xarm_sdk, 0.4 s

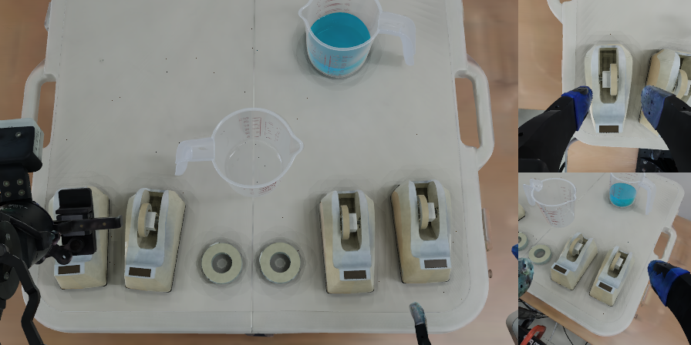R 222 -173 191, 81 40 -43, 47 -88 6, 93. L 306 214 106, 43 2 -90, 6 -100 1, 41. Camera 157 -10 733, 29 3 -96, 0 -100 -3
right.set_servo_cartesian([222.4, -172.7, 190.8, 171.7, -64.3, 35.7])
right.set_gripper_position(850)
left.set_servo_cartesian([305.8, 213.5, 106.0, 179.3, -25.2, 3.8])
left.set_gripper_position(376)

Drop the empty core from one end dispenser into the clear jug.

right.set_servo_cartesian([222.8, -171.7, 193.1, 171.6, -64.4, 35.8])
left.set_servo_cartesian([306.6, 215.9, 94.7, 179.7, -25.2, 4.0])
left.set_gripper_position(200)
